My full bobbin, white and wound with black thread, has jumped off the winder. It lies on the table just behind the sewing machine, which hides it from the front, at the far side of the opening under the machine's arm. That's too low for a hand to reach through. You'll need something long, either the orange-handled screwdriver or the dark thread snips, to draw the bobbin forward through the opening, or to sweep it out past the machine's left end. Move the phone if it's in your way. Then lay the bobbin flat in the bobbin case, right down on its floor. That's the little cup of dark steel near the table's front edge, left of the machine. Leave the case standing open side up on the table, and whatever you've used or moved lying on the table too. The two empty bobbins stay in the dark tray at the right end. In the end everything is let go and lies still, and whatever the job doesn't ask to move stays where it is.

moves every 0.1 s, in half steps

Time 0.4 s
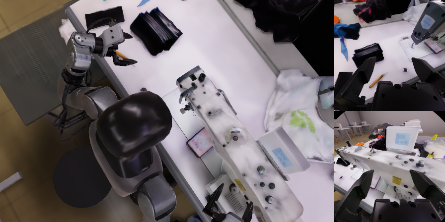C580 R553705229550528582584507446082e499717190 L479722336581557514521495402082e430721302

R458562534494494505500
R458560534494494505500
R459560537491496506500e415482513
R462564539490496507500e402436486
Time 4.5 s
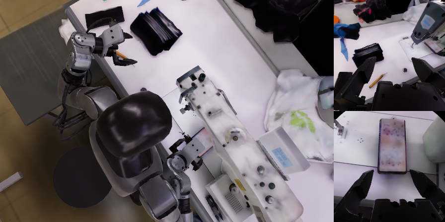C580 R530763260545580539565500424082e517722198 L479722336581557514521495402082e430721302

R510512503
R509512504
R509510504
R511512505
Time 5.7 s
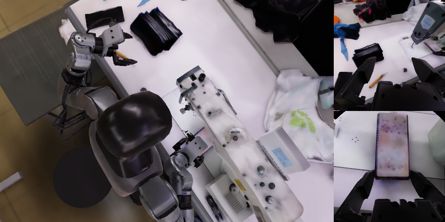C580 R532767262545581538564501423075e518723200 L479722336581557514521495402082e430721302

R504500501501500498460
R506500499501500498460
R504500501501500498460
R504500498
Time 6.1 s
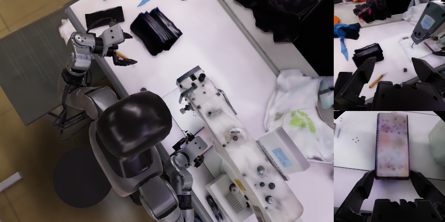C580 R532767262545581539565501424075e518723200 L479722336581557514521495402082e430721302

hold
hold
hold
hold
R492500480498490499490
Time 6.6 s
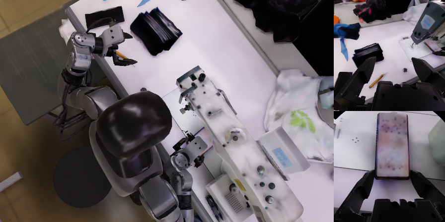C580 R533767262545580539565501424075e517722199 L479722336581557514521495402082e430721302

R481498462498478499490
R471496445500472500490
R461496441502470504490
R472494463503480502490
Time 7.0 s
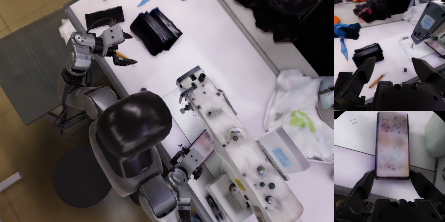C580 R529767250539581543575499434075e517711189 L479722336581557514521495402082e430721302

R472494463504488501490
R468496452504490501490
R477494457506494499490
R481494464506498499490
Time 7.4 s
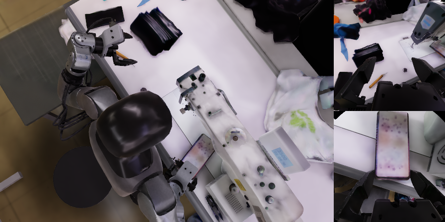C580 R524767241536581545578500438075e514702184 L479722336581557514521495402082e430721302

R484496464506504499490
R486496458503508500490
R489496475504506501490
R494496481504510501490
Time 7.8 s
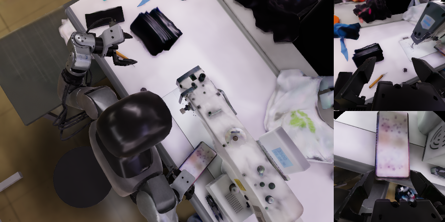C580 R522767235539581545576500435075e512697182 L479722336581557514521495402082e430721302

R495498479503514500490
R494502474500516500490
R495500479501514498490
R497500483500512500490
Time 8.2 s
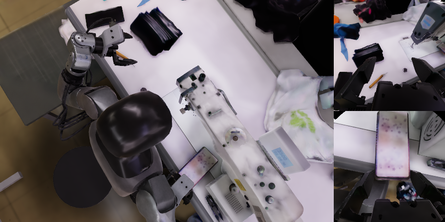C580 R522767232542580542570500429075e510695181 L479722336581557514521495402082e430721302

R496500485500512500490
R496502485502514501490
R494502484500514503490
R494502484499514502490
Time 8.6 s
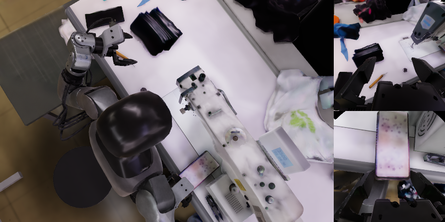C580 R522767230545580539565500424075e508695180 L479722336581557514521495402082e430721302

R495500487499510502490
R494502491499506502490
R495502494
R493502495
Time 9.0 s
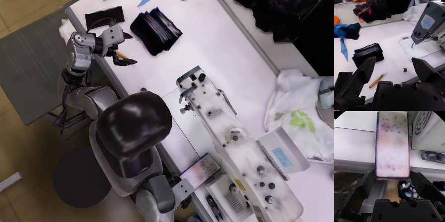C580 R522767229547580538563500422075e508695180 L479722336581557514521495402082e430721302

R493502495
R495502497
R495502497
R494502498
R497500498
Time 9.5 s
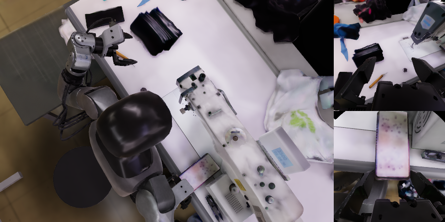C580 R521767228546580537563500422075e507695180 L479722336581557514521495402082e430721302

R498500499
hold
hold
hold
R500500500500500500514
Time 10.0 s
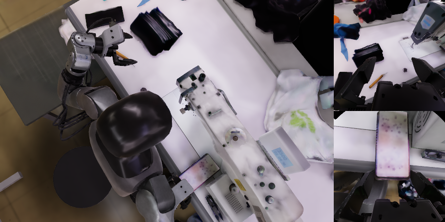C580 R521767228546580537563500422075e507695180 L479722336581557514521495402082e430721302

R500500500500500500508
R500500500500500500506
R497502498
hold
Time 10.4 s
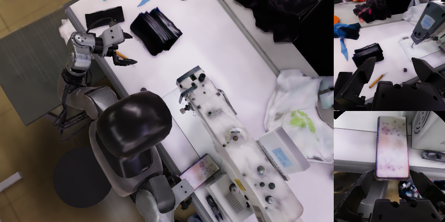C580 R522766228547580538562501422081e508694180 L479722336581557514521495402082e430721302

hold
R498480499
R498456499
R515442486504502498500
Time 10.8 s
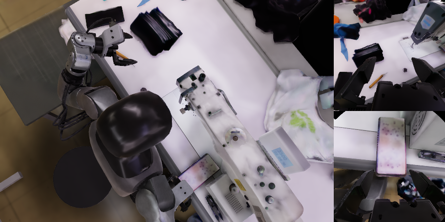C580 R521762227546581536563499423081e510690181 L479722336581557514521495402082e430721302

R532438476508504496500
R547446462510506493500
R552456465511508491500
R550466467510508490500
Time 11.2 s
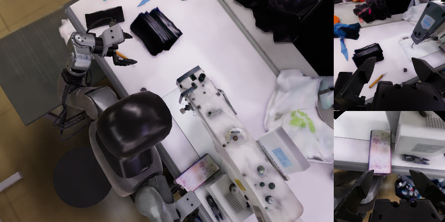C580 R527754220548579538562499422081e519678184 L479722336581557514521495402082e430721302

R534478480507506493500
R527484480506504495500
R525486479505504496500
R523486475503504495500
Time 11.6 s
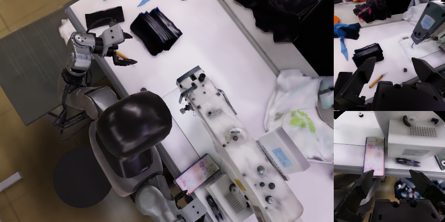C580 R531750216551577539561501421081e523675187 L479722336581557514521495402082e430721302

R521488478503504495500
R517490480
R514492483
R512494484
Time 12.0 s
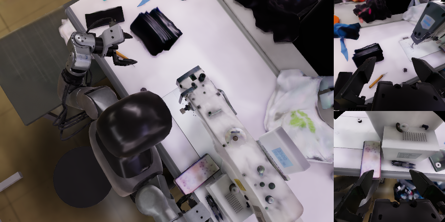C580 R534748214552575541561501420081e525674189 L479722336581557514521495402082e430721302

R510494485
R509496484500502497500
R509496484
R508498486
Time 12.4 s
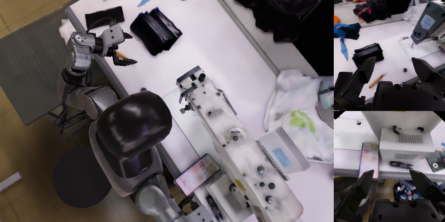C580 R535747213553574541560501420081e526674190 L479722336581557514521495402082e430721302

R504500488
R501500491
R501500491
R501502491
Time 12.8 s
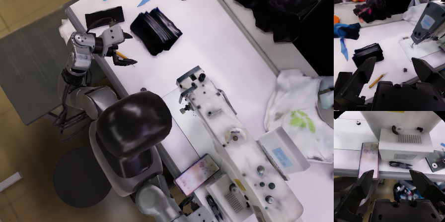C580 R535747213553574541560501420081e527674190 L479722336581557514521495402082e430721302

R501502491
R502502494
hold
hold
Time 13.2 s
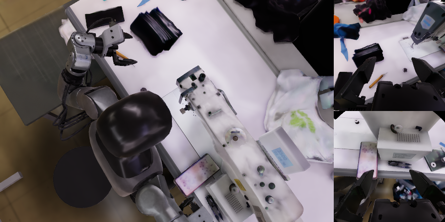C580 R535748212553574540560500420081e526674190 L479722336581557514521495402082e430721302

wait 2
L500502500e500500500
L502504504502500504500e500498503
L504510508503500510500e500496507
L505516513504500515500e499492512
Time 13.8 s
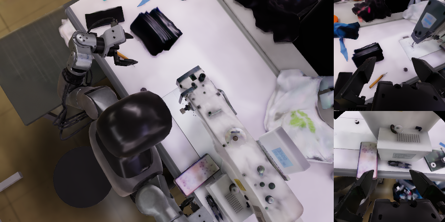C580 R536748212554574540560500420081e526674190 L480723337580559514520496402082e430720303

L504524518506500519500e500490514
L504528522508502523500e500488517
L503534527512502528500e501486520
L504538530516502533500e501482523
